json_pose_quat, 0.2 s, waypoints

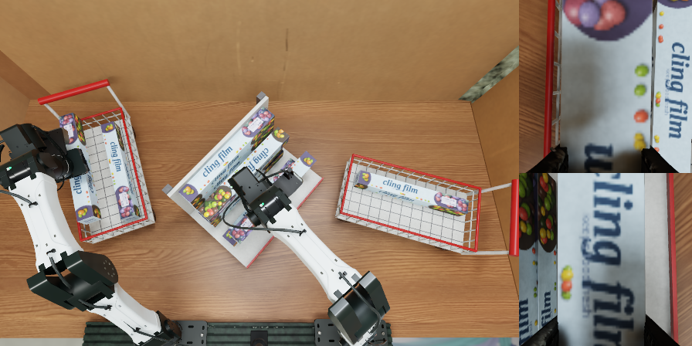R 364 -39 148, 39 -18 -90, -67 -72 -15, 37. L 446 503 188, 39 14 -91, 34 -94 0, 37. Camera 151 2 988, 32 0 -95, -1 -100 0
{"right": {"position": [0.364, -0.039, 0.148], "rotation": [0.009, 0.902, -0.371, 0.221], "gripper": 0.037}, "left": {"position": [0.446, 0.503, 0.188], "rotation": [0.037, -0.963, -0.169, -0.209], "gripper": 0.037}}

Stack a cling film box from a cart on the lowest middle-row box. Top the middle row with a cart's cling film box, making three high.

{"right": {"position": [0.369, -0.019, 0.150], "rotation": [-0.014, 0.902, -0.363, 0.235], "gripper": 0.000}, "left": {"position": [0.446, 0.503, 0.189], "rotation": [0.039, -0.962, -0.170, -0.208], "gripper": 0.000}}
